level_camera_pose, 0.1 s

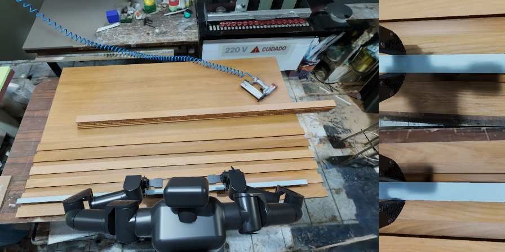R 219 1373 353, -1 100 1, -7 -1 100, 29. L -279 1372 321, -1 100 1, 6 1 -100, 29. Camera 1424, 0 87 50, 100 0 0
R555843338499600501493499600029 L430843330499600501506501400029

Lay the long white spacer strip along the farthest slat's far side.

R554843347499600504493496600023 L430842339500600504506504400018
